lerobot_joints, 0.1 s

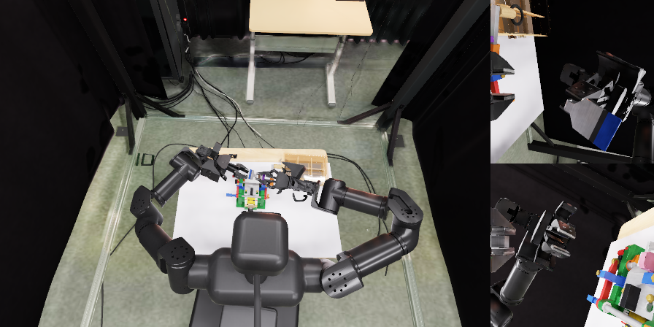R joints -106 -64 127 -129 123 10 -5, 395 -16 291, 28 93 -25, -91 17 -38, 13. L joints -54 44 -67 -84 56 0 -73, 437 43 224, -31 -93 -18, -95 31 3, 20. Camera -88 36 1337, 46 1 -89, 3 -100 1
{"right_j1.pos": -106.1, "right_j2.pos": -64.2, "right_j3.pos": 126.6, "right_j4.pos": -129.4, "right_j5.pos": 123.1, "right_j6.pos": 9.8, "right_j7.pos": -4.5, "right_grip.pos": 12, "left_j1.pos": -54.0, "left_j2.pos": 44.3, "left_j3.pos": -66.9, "left_j4.pos": -83.6, "left_j5.pos": 56.4, "left_j6.pos": 0.1, "left_j7.pos": -72.8, "left_grip.pos": 19}

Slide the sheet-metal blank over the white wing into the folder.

{"right_j1.pos": -106.1, "right_j2.pos": -64.2, "right_j3.pos": 126.6, "right_j4.pos": -129.4, "right_j5.pos": 123.1, "right_j6.pos": 9.8, "right_j7.pos": -4.5, "right_grip.pos": 0, "left_j1.pos": -44.8, "left_j2.pos": 43.7, "left_j3.pos": -58.0, "left_j4.pos": -85.9, "left_j5.pos": 53.9, "left_j6.pos": -12.3, "left_j7.pos": -71.6, "left_grip.pos": 18}
